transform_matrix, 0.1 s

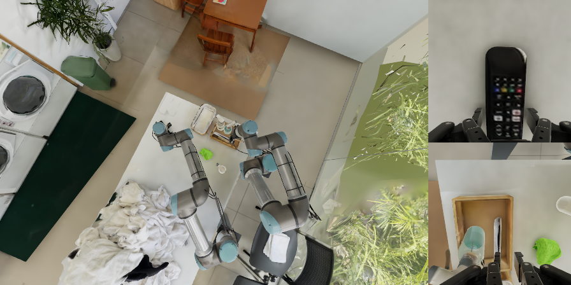R 310 -344 205, 24 11 -97, -4 99 10, 23. L 791 -192 14, 20 -10 -98, 45 89 0, 66. Camera 300 -69 1551, 7 -14 -99, -89 -46 0
right matrix: -0.971 -0.037 0.236 0.310 -0.011 0.994 0.109 -0.344 -0.239 0.103 -0.966 0.205; gripper: 0.023
left matrix: -0.869 0.454 0.196 0.791 0.444 0.891 -0.096 -0.192 -0.218 0.003 -0.976 0.014; gripper: 0.066

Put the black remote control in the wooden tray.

left matrix: -0.869 0.454 0.195 0.791 0.444 0.891 -0.096 -0.192 -0.217 0.003 -0.976 0.013; gripper: 0.025
